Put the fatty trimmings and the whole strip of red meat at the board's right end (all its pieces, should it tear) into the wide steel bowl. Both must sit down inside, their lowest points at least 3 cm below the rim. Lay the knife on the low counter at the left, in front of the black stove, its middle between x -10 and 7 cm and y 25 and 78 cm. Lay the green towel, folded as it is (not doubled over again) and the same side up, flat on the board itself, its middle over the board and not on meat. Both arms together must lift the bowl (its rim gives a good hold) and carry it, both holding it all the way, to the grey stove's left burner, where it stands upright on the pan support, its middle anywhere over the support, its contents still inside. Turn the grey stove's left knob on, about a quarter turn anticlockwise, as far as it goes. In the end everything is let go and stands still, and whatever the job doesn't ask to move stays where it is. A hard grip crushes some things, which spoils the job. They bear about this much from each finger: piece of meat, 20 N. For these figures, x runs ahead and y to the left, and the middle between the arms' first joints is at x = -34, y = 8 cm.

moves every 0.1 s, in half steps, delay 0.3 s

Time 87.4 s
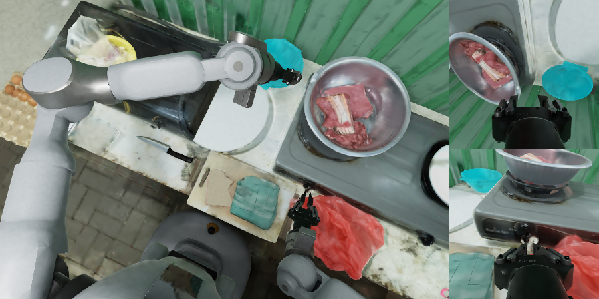C577 R573727265533559573593489466013e608634163 L552677344558575531423538552047e418626306

R501500498490480471500e497506497
R501500498492480472500
R501500498491480470500
R501500498491480470500
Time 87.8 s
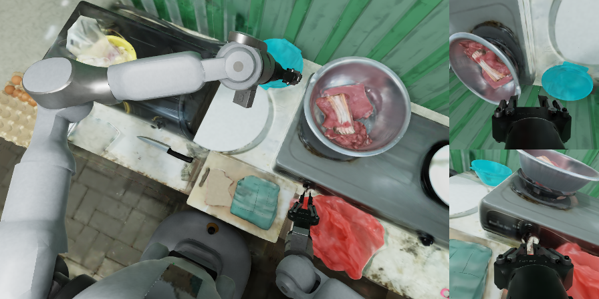C577 R573727265534558574594473478013e608634163 L552677344558575531423538552047e418626306

R501500498491480470500
R503500500490480471500
R503500500490482471500
R503498500491482470500
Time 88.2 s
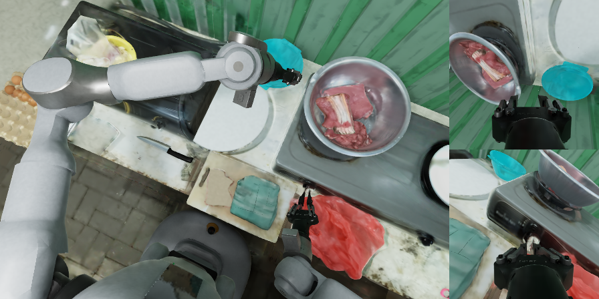C577 R572727265535555576586450496014e608634165 L552677344558575531423538552047e418626306

R503498500490482468500
R503498500490482468500
R503498500491480470500e501500508
R504498501491482470500
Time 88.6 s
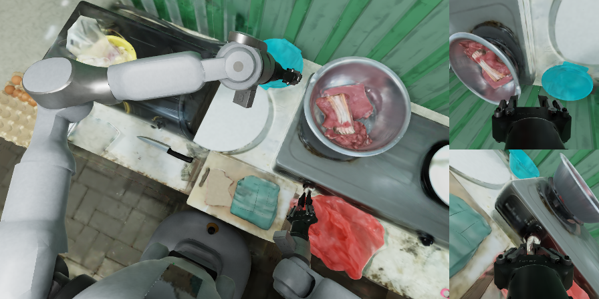C577 R572726265536553577573433513014e608634167 L552677344558575531423538552047e418626306

R504498501491482470500
R503496503491482467500
R505496504491482467500
R503496505492482468500
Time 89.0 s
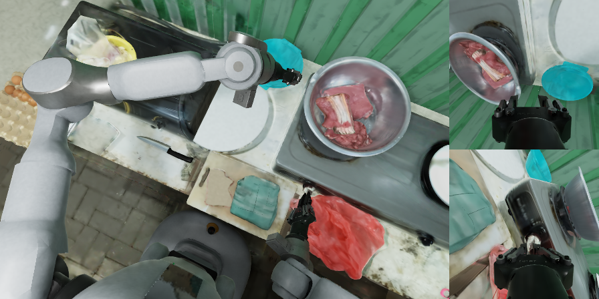C577 R572726265536551578553420527013e608634171 L552677344558575531423538552047e418626306

R502496507491480467504
R501498508489480466500
R500498510489480466504
R500498510495486481522
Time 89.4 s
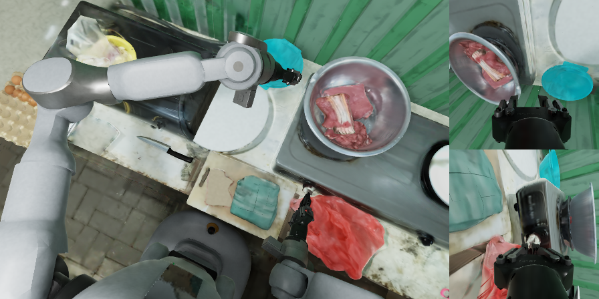C577 R572726264538548579530412538008e608629187 L552677344558575531423538552047e418626306

R500498510499494494523
R501498508500498500517
R499500504
hold
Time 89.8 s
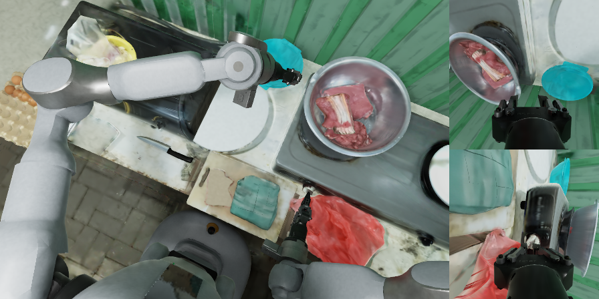C577 R573726264538545580510411545018e603623209 L552677344558575531423538552047e418626306

R497498503
hold
R493490487501502506500
R486480470502506510500
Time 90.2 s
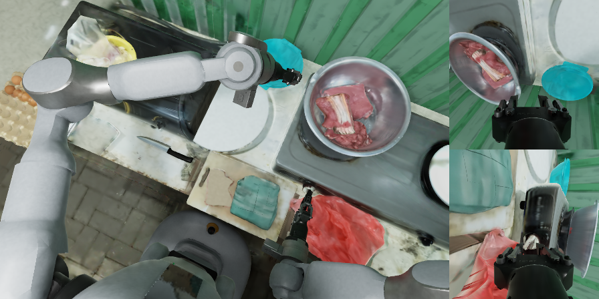C577 R573726265538546580510412546029e603622209 L552677344558575531423538552047e418626306

R489476457505512519500
R491474457504516527500
R500470459506518531500e520470447
R500468462508518532500
R503470458508518532500
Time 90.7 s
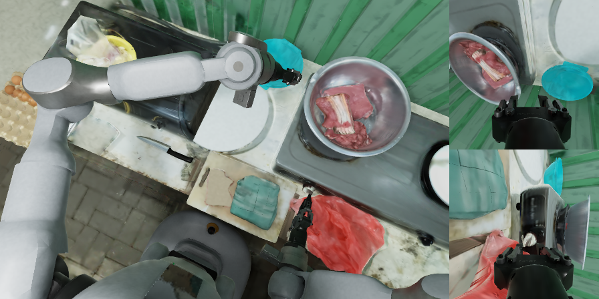C577 R571721260538547580521412542029e606621202 L552677344558575531423538552047e418626306

R503468458508518532500e519470397
R504482473503512518500e512484425
R504494488501506506500
hold
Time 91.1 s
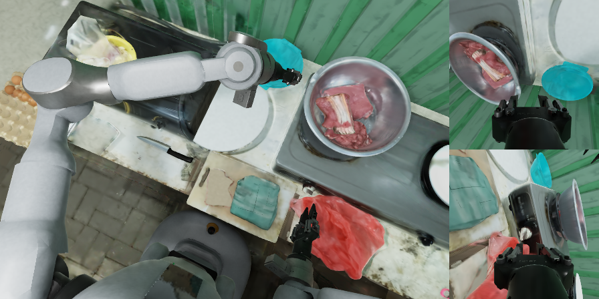C577 R571715252536550578546417532029e609615191 L552677344558575531423538552047e418626306

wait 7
R498516519502502501500
R495534537506502502500
R493540546507502501500e495556522
R497540539504502501500e494552508
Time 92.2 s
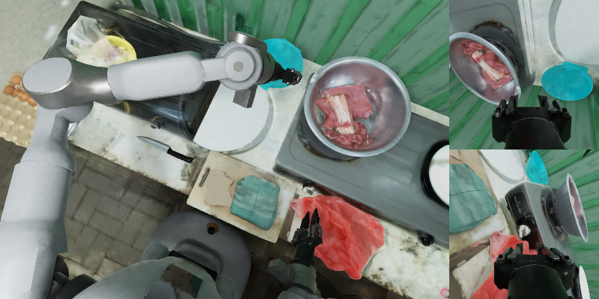C577 R571714250536552577551419530029e611613183 L552677344558575531423538552047e418626306

R498530527
R501522524502500501500
R502518523
R506514521503502500500e499520492
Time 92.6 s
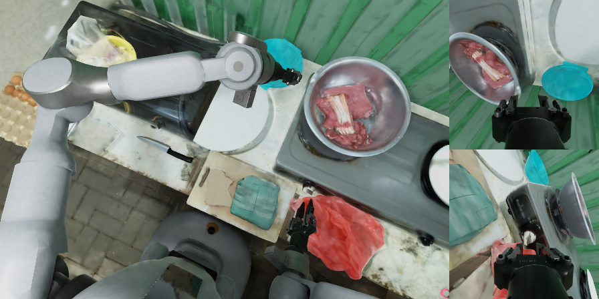C577 R570721258537550579554420525029e609623187 L552677344558575531423538552047e418626306

R504510514e501520483
R506510508
R507508511
R506508512
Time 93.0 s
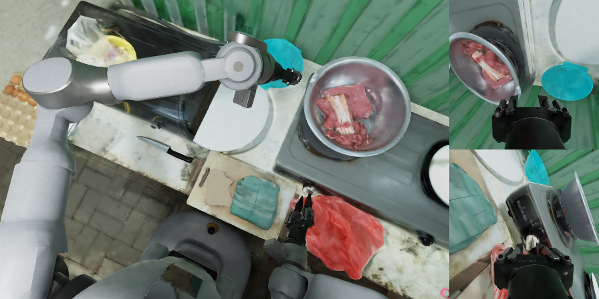C577 R570724262537549579555420524029e609626189 L552677344558575531423538552047e418626306

R506508512
R506508512e499506492
R504504508500498500470e502506488
R504502501498500499470
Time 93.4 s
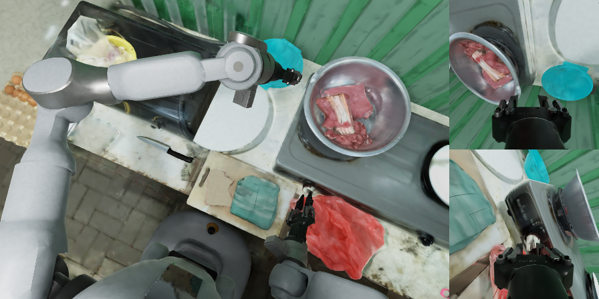C577 R571726264537549579555420524029e609628188 L552677344558575531423538552047e418626306

R504500501500500497482
R502500501501500498487
R503500503501500498487
R504500501500500500487
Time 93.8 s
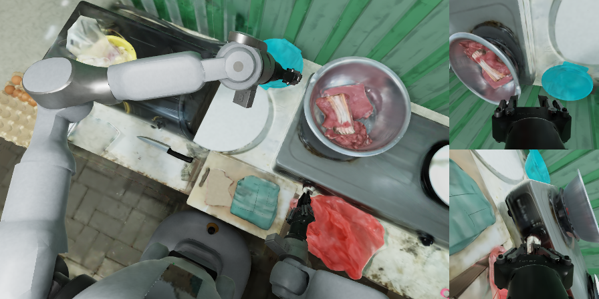C577 R572726265537549579555420524013e609628187 L552677344558575531423538552047e418626306

hold
hold
hold
hold
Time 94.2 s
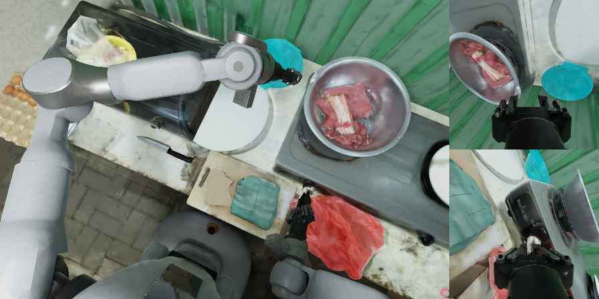C577 R572726265537549579554420524013e609628187 L552677344558575531423538552047e418626306

R502500501497494487490
R502500501492488475490
R502500501490486474490
R502500501490486474490
R503500503490484474490
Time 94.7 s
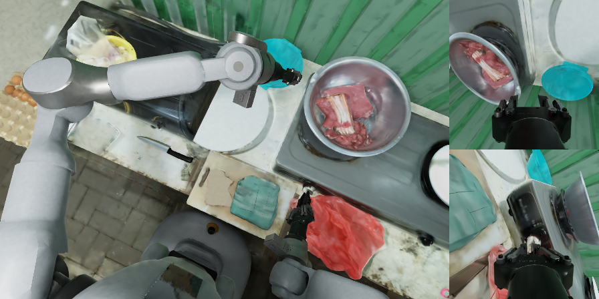C577 R572726265537548579549417528013e608628188 L552677344558575531423538552047e418626306

R503498503490484474490
R503498503492486472490
R503498503492486472490
R503498503490482471490
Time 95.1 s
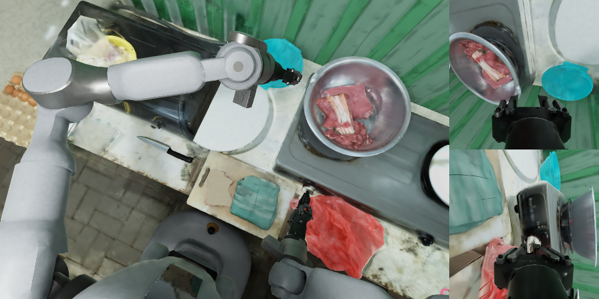C577 R571726265537548580529412539013e607627194 L552677344558575531423538552047e418626306

R503498503490482471490
R502498504494490482490
R502498504499498492490
R502498504
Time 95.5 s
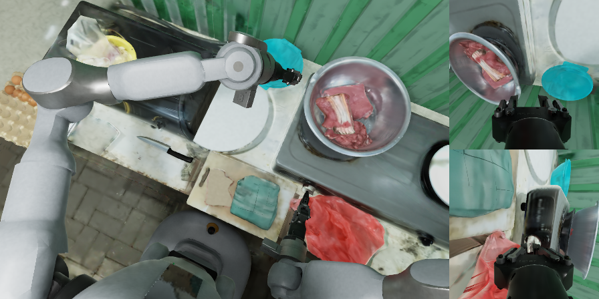C577 R571726265538546580510412546012e602623210 L552677344558575531423538552047e418626306

R502498504
R502498504
R502498504
R502498504
R502498504
R502496501501500498518
R501494498501500498518
R496490489502502504515
R488488477502506510500
